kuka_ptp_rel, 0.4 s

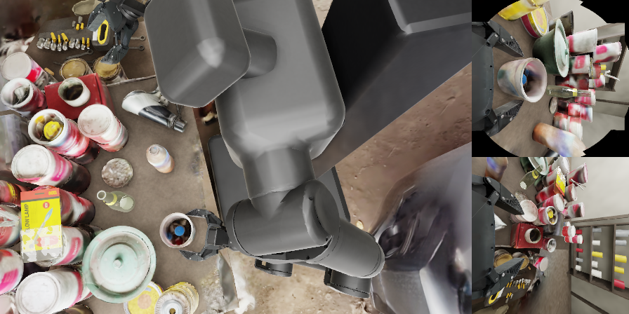R joints 26 -12 -32 -156 -3 70 41, 375 -335 431, 80 20 -57, 27 -96 3, 108. L joints 37 21 -16 -83 7 -32 1, 249 181 159, 89 -29 -34, -31 -95 0, 108. Camera 75 241 1175, -5 -26 -96, -98 17 0

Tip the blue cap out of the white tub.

L: PTP_REL {A1 -1.28, A2 -0.26, A3 -0.26, A4 -0.07, A5 0.07, A6 1.37, A7 -0.01}
